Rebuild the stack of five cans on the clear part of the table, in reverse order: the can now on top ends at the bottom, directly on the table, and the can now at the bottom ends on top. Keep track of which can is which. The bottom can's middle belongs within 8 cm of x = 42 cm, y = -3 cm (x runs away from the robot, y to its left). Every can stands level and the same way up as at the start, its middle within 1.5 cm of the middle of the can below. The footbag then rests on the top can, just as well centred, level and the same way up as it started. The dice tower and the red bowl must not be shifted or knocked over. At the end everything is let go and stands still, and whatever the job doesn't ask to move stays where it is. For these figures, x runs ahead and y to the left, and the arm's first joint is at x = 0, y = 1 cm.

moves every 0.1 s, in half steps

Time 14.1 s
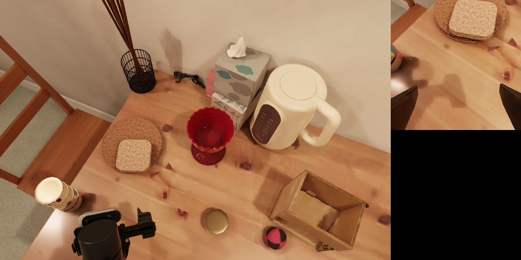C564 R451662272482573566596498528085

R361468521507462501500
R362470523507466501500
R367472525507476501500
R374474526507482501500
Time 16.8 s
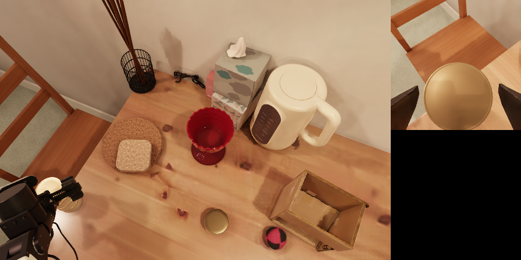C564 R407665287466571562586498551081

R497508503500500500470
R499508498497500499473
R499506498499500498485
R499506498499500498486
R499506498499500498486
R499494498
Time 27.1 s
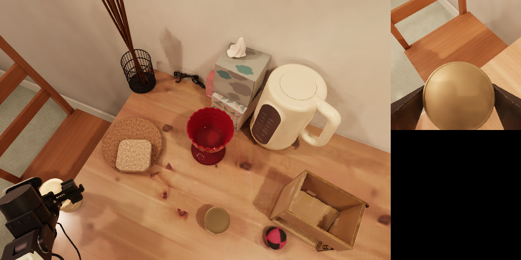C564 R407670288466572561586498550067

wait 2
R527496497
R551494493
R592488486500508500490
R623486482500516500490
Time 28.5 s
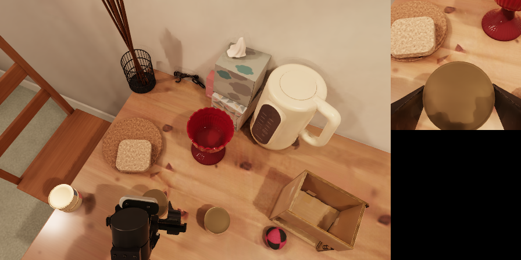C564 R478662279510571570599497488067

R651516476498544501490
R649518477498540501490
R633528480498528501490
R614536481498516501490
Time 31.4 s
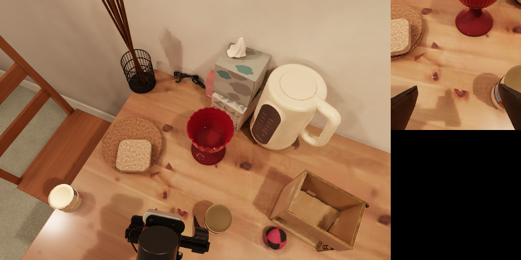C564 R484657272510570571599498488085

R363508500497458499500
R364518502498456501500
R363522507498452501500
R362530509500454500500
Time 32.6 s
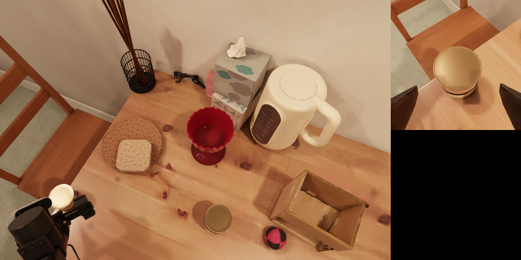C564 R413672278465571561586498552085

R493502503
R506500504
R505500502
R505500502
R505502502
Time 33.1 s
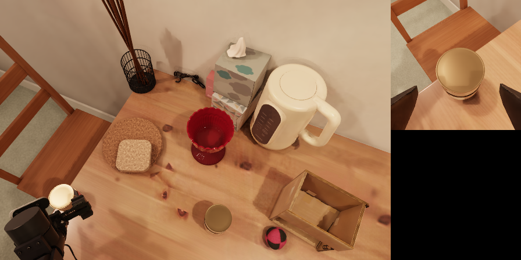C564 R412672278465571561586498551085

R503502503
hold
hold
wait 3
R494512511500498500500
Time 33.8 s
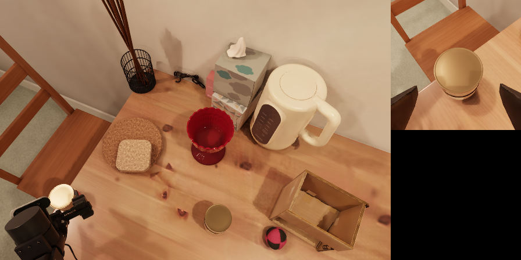C564 R413673278466571562587498550085

R488524523
R480536535
R474538542
R478532534
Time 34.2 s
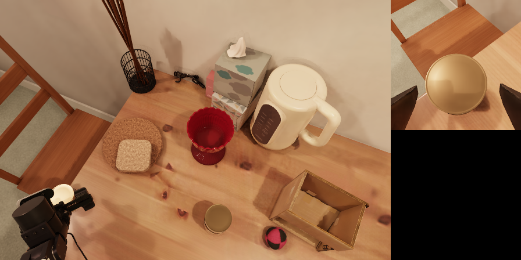C564 R410680285467572561587498550085

R482522525
R487510516503498501493
R491508510502498499493
R495504504502498499470
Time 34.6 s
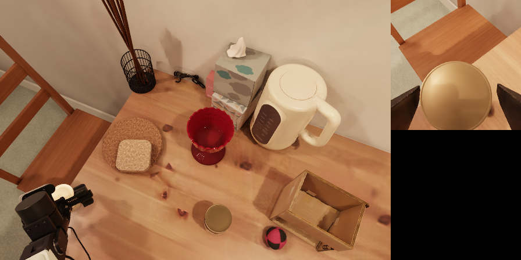C564 R408683288466571561587498550073

R496502502502498499473
R496500500502498499485
R496500500502498499486
R497500499502498499486
R497488499
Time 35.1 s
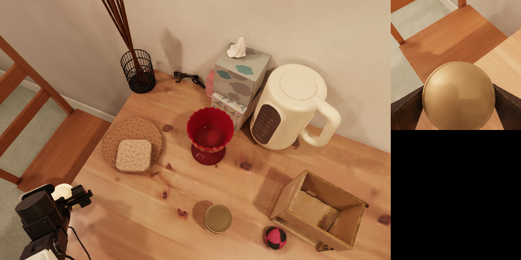C564 R408683288466571561586498550067

R497478499
R497472499
R496464502
R496472502
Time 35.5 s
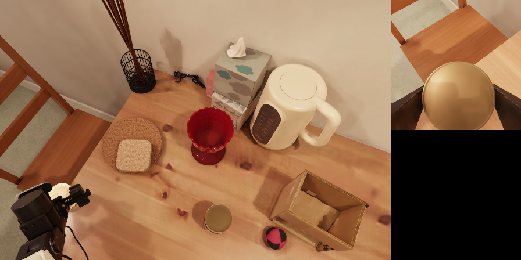C564 R408680287466572561586498551067

R498484501
R498490501
R497490503
R497490503
R497490503
R498492501
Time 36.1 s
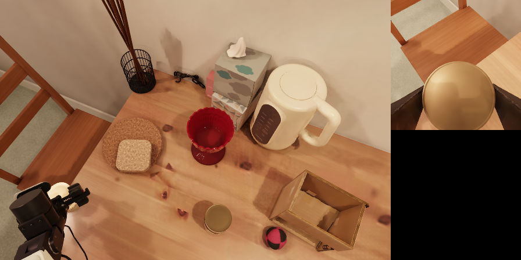C564 R408679288466572561586497551067

R498492501
R498496501
hold
hold
R527492497
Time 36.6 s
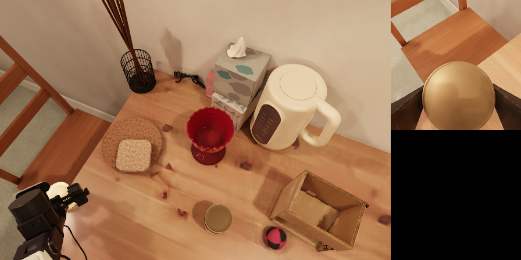C564 R408678287466571561586497551067

R551486493500502500490
R596474489498512501490
R624468485498518501490
R642464480498528501490
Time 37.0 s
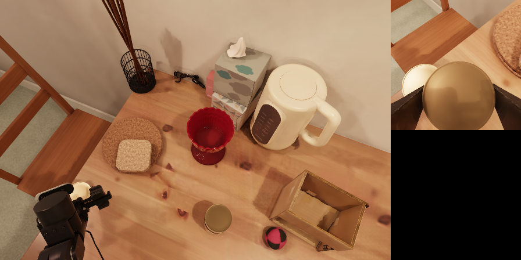C564 R427672286472571565591497542067

R645464479498536501490
R646470476496544502490
R652474478496550500490
R655480476496554500490
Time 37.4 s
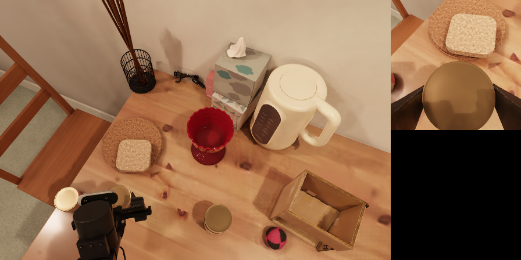C564 R455664282492570571599497514067

R655482475498556501490
R655486475498554501490
R655486475496552502490
R655492475496546502490
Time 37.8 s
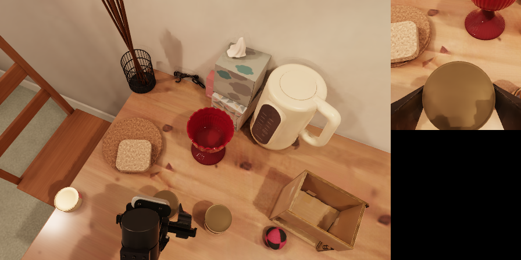C564 R485660278516571569598497480067

R655492476498540501490
R639500479500528500490
R619510483498516501490
R572526491
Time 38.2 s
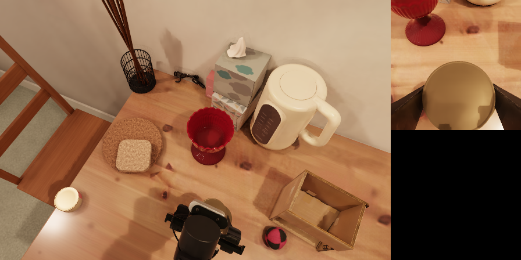C564 R511660274530571564592496461067

R538534497
R510534502
R503532501
R500518500
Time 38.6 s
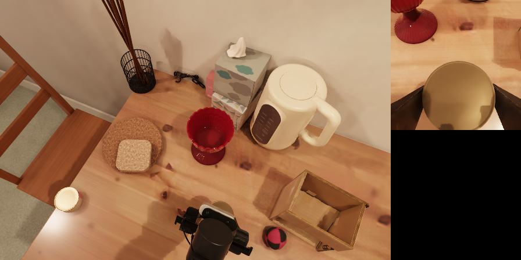C564 R514666274529571564592496462067

R500510500
R500506500
R499506498
R499506498
R499506498
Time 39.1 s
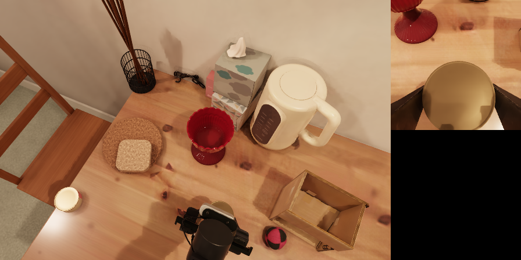C564 R514666274529571564593497462067

R499506498
hold
hold
hold
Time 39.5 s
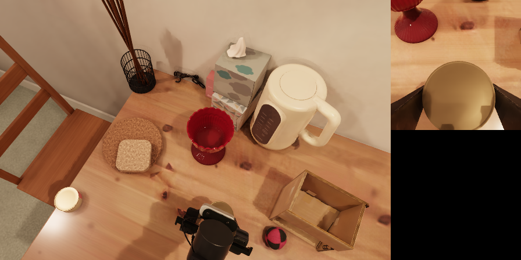C564 R514666274529571564593497462067

R500502500501500502520
R500504500500500500520
R497480493500500500514
R491456484
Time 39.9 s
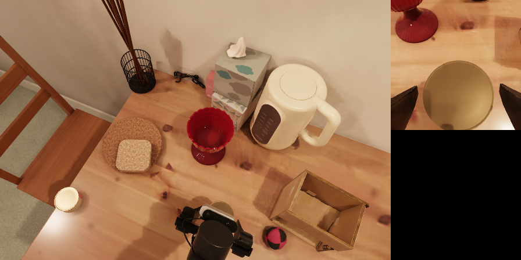C564 R513664273528571565593497462085

R475436482500496500500
R460436483498492501500
R424456485496486502500
R397470488498480501500
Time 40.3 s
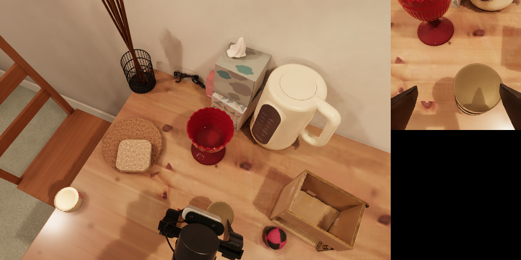C564 R503653271523570567595498470085

R372488492498472501500
R362504494498466501500
R358520500498460501500
R360526504498458501500
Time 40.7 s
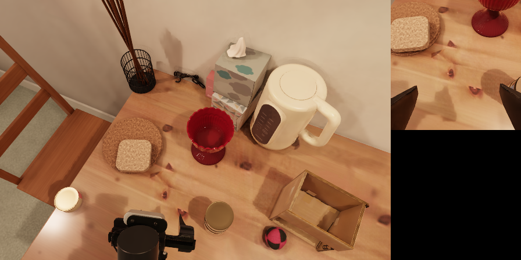C564 R476655271505571570600498495085

R362534509500456500500
R361542512502452499500
R362550514502452499500
R364552517502454499500
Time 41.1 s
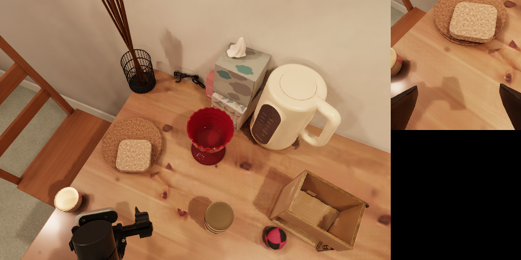C564 R450664273484572568597498526085

R366556519503460501500
R368556518503462501500
R372550521504472500500
R375546519505478502500
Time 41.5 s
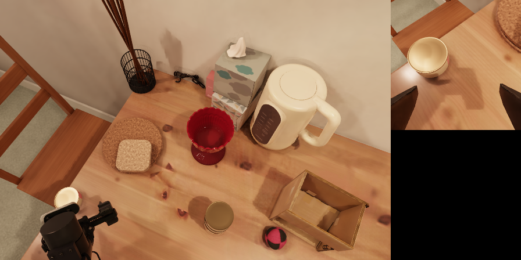C564 R425677276468572562588498548085

R404534515503490501500
R432522514
R467506510
R489502505
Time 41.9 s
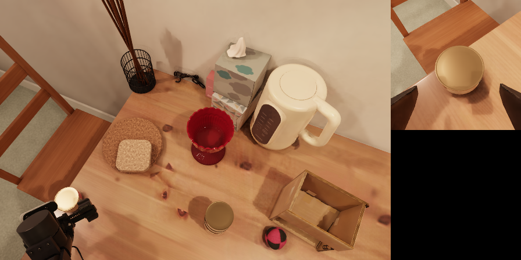C564 R413681277466571561586498551085

R500498504
hold
hold
hold
hold
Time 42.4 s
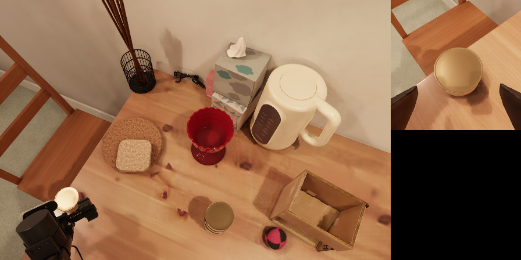C564 R413681278466571562586498550085

hold
hold
R494514511
R487524525
R481536537
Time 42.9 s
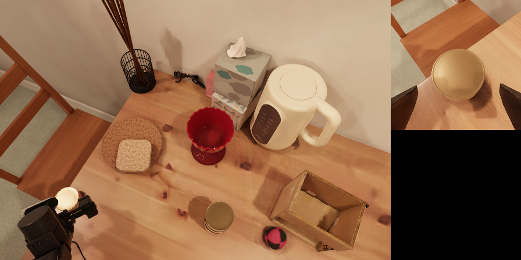C564 R411684281467572561587498550085

R477542543
R481536537
R486524528
R492512517503498501493
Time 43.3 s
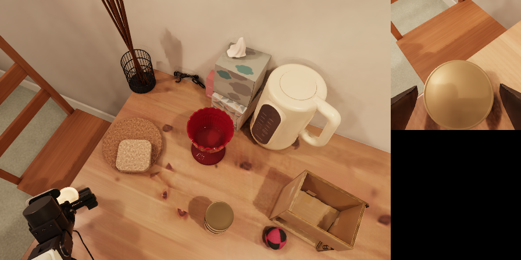C564 R408691287467572561587498550084

R496508511503498501493
R498504505501500502470
R500500504500500500473
R501500502500500500485
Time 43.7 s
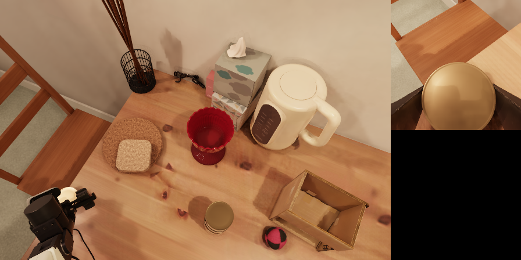C564 R407692288466571561587498550067

R501500502500500500486
R501500502500500500486
R501488502
R501478502
R503472501
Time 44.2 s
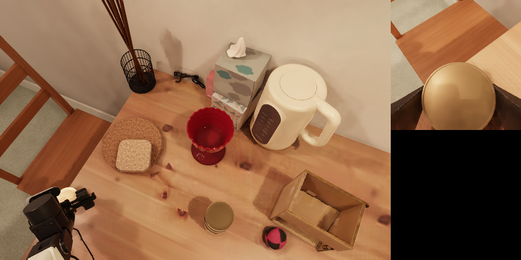C564 R408691287467572560587498550067

R501466502
R500474504
R500484504
R499490503
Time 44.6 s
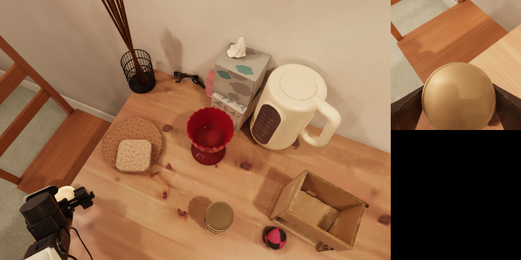C564 R408688288467572561587498550067

R499490503
R500488504
R499490503
R499494503
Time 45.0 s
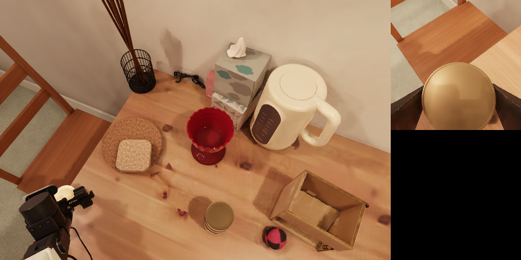C564 R408687288467572561587498550067

hold
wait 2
R523490497
R543480494
R580462489500508500490
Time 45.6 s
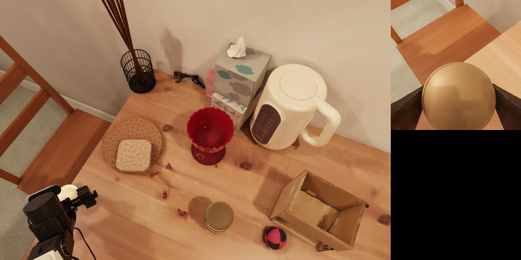C564 R413683288467571562587497549067

R607452484500514500490
R620442481498522501490
R622440480497528499490
R628444478496536500490
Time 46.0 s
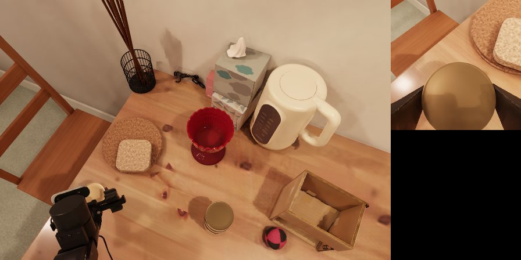C564 R436670285477569568594497534067

R631450476496542500490
R638458475496548500490
R639462475494550501490
R639468475494550501490
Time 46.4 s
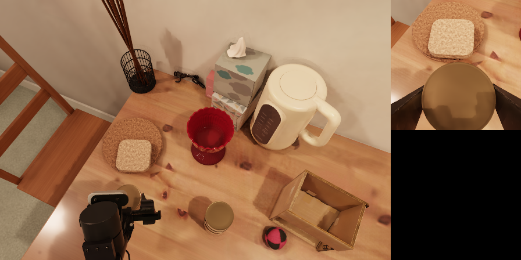C564 R462660282499570571600497504067

R642468476496550500490
R643470478498546501490
R643472478498544501490
R643480478498536501490
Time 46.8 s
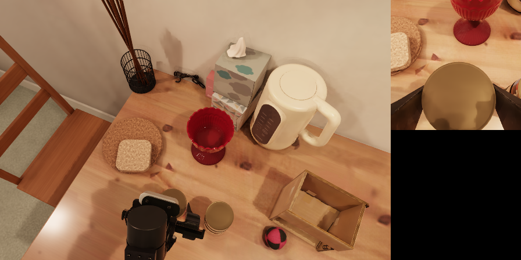C564 R490653278520570568597497474067

R641484478498530501490
R618496482498518501490
R594510486498508501490
R553528492
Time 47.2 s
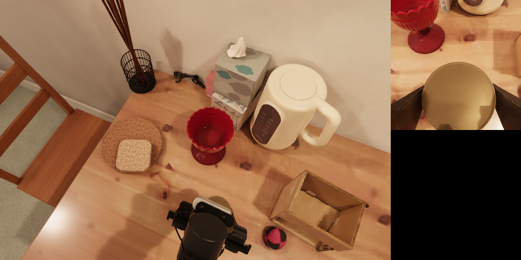C564 R512653274529571564592497461067

R526534500
R503534503
R501530502
R499516503
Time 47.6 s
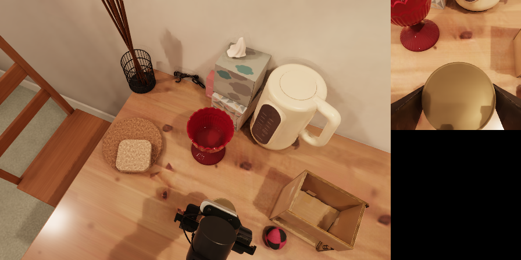C564 R514658274529571565592497462067

R500510500
R499506498
R497506499
R497506499
R497506499
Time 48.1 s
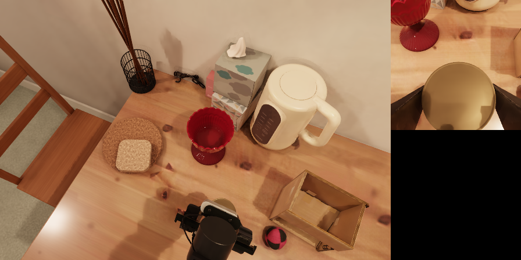C564 R514658274529571565592497462067

R497506499
hold
hold
hold
R500502500498500501520
